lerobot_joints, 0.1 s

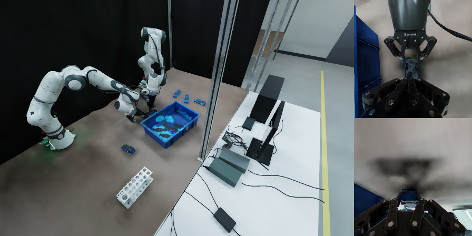R joints 62 43 3 -101 136 170 32, 321 108 26, 17 68 -71, -97 24 0, 49. L joints 2 19 -44 -143 5 162 60, 335 151 72, -6 -22 -97, -97 25 0, 0. Camera 1220 -664 1020, -43 61 -67, 82 58 0
{"right_j1.pos": 61.9, "right_j2.pos": 42.7, "right_j3.pos": 3.5, "right_j4.pos": -101.1, "right_j5.pos": 136.1, "right_j6.pos": 170.5, "right_j7.pos": 31.6, "right_grip.pos": 56, "left_j1.pos": 2.0, "left_j2.pos": 18.8, "left_j3.pos": -44.5, "left_j4.pos": -142.9, "left_j5.pos": 4.9, "left_j6.pos": 162.3, "left_j7.pos": 59.9, "left_grip.pos": 0}

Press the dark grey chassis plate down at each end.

{"right_j1.pos": 61.9, "right_j2.pos": 42.8, "right_j3.pos": 3.1, "right_j4.pos": -101.0, "right_j5.pos": 136.1, "right_j6.pos": 170.6, "right_j7.pos": 31.6, "right_grip.pos": 10, "left_j1.pos": 3.3, "left_j2.pos": 26.0, "left_j3.pos": -48.4, "left_j4.pos": -140.4, "left_j5.pos": 2.3, "left_j6.pos": 168.0, "left_j7.pos": 61.7, "left_grip.pos": 0}
